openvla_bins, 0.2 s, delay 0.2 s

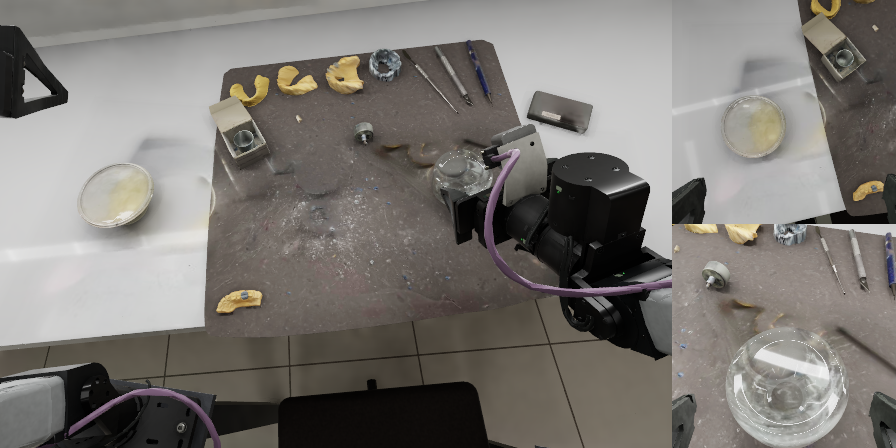R 194 -57 534, -29 -51 81, 92 -37 10, 90. L -303 -123 362, 12 -5 99, 99 9 -12, 90. Camera 556, -7 -41 -91

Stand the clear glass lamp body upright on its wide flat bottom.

127 124 134 128 128 128 255 128 128 128 128 128 128 255
